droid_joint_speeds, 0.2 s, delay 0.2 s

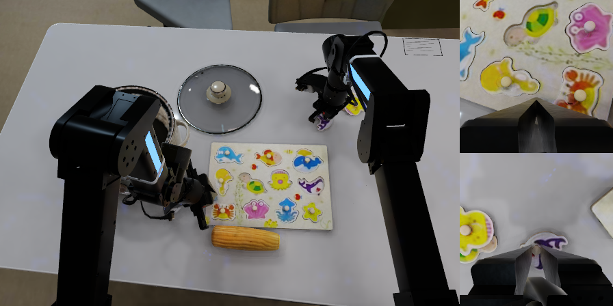R joints 5 172 151 -66 2 -41, 527 -216 19, -1 1 -100, -68 73 1, 11. L joints -17 135 45 25 24 -124, 315 83 20, 22 -46 -86, -96 -25 -11, 0. Camera -1 0 850, 46 5 -89, -1 -100 -6

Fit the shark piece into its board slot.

[0.01, -0.17, 0.02, -0.19, 0.00, 0.01, 1.00, 0.00, -0.01, 0.00, -0.01, 0.00, 0.00, 1.00]
